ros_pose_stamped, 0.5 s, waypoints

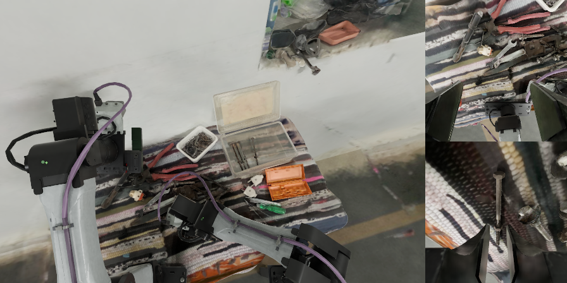R 144 60 35, 3 19 -98, 98 -18 -1, 22. L 275 272 308, 49 1 -87, -2 -100 -2, 87. Camera 50 38 875, 44 1 -90, 0 -100 -1
right_pose: {position: {x: 0.1442, y: 0.0601, z: 0.0347}, orientation: {x: -0.766, y: -0.636, z: -0.073, w: 0.064}}
right_gripper: {position: 0.0219}
left_pose: {position: {x: 0.2748, y: 0.2725, z: 0.3080}, orientation: {x: -0.968, y: 0.011, z: -0.250, w: 0.006}}
left_gripper: {position: 0.0870}

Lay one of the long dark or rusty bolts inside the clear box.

right_pose: {position: {x: 0.1444, y: 0.0613, z: 0.0117}, orientation: {x: -0.767, y: -0.633, z: -0.079, w: 0.068}}
right_gripper: {position: 0.0216}
left_pose: {position: {x: 0.2747, y: 0.2724, z: 0.3080}, orientation: {x: -0.968, y: 0.011, z: -0.251, w: 0.006}}
